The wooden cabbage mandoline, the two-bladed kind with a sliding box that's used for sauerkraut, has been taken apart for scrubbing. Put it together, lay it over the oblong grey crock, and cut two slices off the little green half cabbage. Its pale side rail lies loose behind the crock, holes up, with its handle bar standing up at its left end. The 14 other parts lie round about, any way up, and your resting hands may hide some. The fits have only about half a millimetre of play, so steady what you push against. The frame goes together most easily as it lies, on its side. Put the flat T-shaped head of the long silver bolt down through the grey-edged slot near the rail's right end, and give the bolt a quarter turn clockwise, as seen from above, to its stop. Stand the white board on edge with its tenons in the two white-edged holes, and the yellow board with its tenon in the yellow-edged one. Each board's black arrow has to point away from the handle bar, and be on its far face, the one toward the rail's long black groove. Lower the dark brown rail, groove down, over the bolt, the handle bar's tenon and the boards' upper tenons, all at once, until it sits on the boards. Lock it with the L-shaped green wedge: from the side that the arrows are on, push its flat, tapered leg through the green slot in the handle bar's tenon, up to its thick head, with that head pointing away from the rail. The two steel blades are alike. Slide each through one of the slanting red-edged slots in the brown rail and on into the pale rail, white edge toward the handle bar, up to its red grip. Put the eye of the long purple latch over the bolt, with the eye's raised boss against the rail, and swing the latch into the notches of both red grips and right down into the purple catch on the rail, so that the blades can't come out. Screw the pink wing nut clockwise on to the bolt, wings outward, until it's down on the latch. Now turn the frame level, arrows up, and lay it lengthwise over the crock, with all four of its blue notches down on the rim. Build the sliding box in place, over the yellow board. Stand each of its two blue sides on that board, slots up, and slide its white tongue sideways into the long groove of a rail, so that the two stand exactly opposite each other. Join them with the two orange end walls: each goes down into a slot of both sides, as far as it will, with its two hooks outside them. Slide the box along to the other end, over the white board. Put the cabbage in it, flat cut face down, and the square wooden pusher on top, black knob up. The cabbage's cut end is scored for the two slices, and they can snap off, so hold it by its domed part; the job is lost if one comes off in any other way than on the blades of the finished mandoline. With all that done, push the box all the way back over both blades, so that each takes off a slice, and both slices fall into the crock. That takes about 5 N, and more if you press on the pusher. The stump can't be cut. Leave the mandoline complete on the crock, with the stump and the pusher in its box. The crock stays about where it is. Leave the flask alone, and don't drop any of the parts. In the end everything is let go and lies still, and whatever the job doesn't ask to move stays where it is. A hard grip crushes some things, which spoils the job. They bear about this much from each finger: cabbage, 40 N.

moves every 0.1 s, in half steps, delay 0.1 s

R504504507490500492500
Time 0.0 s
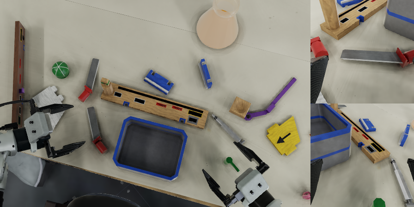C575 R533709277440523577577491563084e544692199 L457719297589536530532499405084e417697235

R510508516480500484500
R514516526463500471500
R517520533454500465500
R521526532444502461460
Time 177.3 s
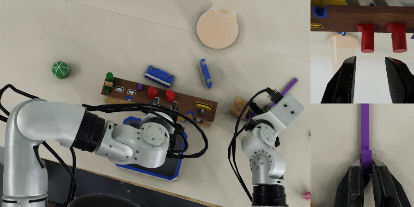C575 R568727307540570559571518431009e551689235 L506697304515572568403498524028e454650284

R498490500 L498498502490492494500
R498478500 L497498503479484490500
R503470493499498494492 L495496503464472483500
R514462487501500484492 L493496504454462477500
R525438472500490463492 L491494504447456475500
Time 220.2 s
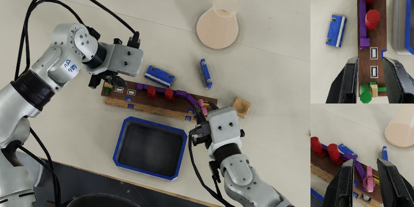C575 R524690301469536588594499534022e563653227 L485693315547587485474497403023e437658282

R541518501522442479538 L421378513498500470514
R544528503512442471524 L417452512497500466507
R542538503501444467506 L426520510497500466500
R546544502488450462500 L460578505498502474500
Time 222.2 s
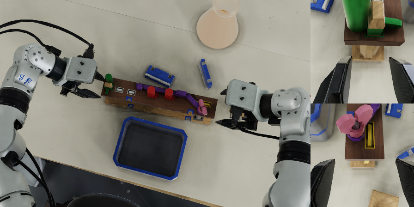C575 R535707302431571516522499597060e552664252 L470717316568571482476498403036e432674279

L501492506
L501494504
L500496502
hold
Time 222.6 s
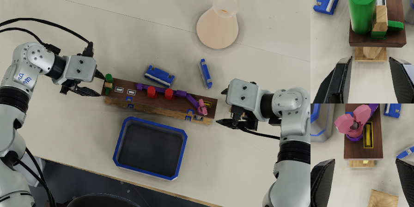C575 R535707303431570517523499597060e552664252 L470716317568571483476500403036e432674279

hold
R490510502 L507510496
R484520501 L515518493498500502500
R486518501 L512518491
R485520499 L514520491
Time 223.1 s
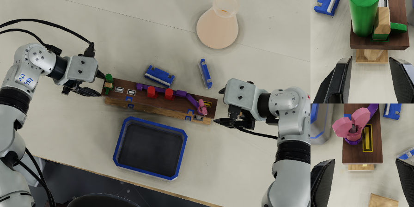C575 R533708303431570517523499597060e552665252 L471717317569571484477500403036e431674278

R488520501 L515520493
R487520499 L513520493
R489520498 L511520494
R493516497 L509516494
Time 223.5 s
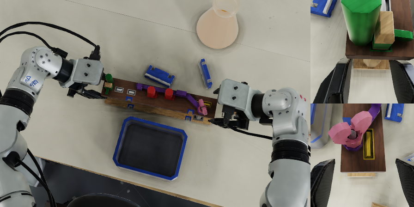C575 R531710304430570517523499597060e552666253 L473719316568571483477499403036e432675278

R493516497 L509514494
R491518498 L509516496
R493516497 L509516494
R497512497500498498460 L505512495498500500463
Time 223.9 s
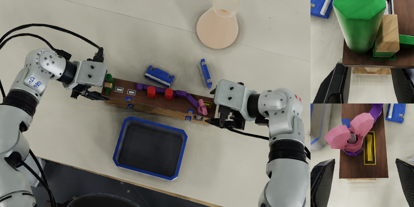C575 R529711304430570517523499597060e551667253 L475721316569571483477499403036e433676278

R499508496500498498460 L500508498498500502463
R501508496500498498460 L500506498498500502479
R499508496500500498460 L500506498498500502480
R501508496500500498460 L502506498498500500480
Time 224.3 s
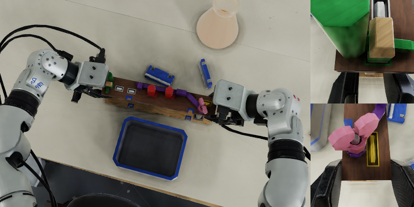C575 R529712304430570517523499597044e551667253 L476721316569571483477499403021e433676279

R499508496500500498460 L500506498498500500480
R501506496 L502504498
R501506496 L501504496
R501506496 L501504496
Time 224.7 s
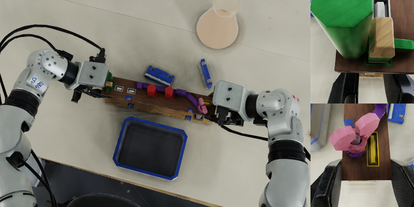C575 R529712304431570518523497597044e552667253 L476721316569571483477499403021e433676279

R502506498 L502504498
R502506498 L500504498
R501506496 L500504498
R499506496 L502504498
R500506498 L502504498
R502506498 L502504498
R500496498 L502494498
R498486498500500500490 L500486498
R498478498 L498478498
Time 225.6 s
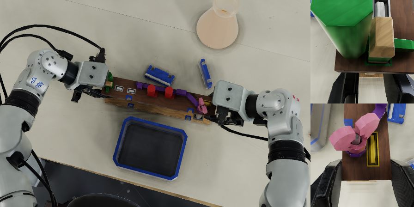C575 R529712304431570518523498597044e552666252 L476721316569571483477498403021e433676279

R498472498 L498472498
R500462500506498501490 L500464498503500497490
R500456500510498500490 L500458500507500496490
R500452498516500499490 L500456500515500495490
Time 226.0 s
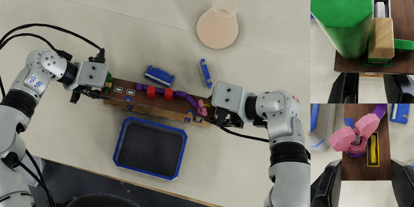C575 R528710302432571517523499597044e554664251 L475719314567572482477497403021e431675278

R497450495522500497490 L500456500521500491490
R494450489528500496490 L500456498527500490490
R493452487534500495490 L499456496530500489490
R492454483540500493490 L499456494536500488490
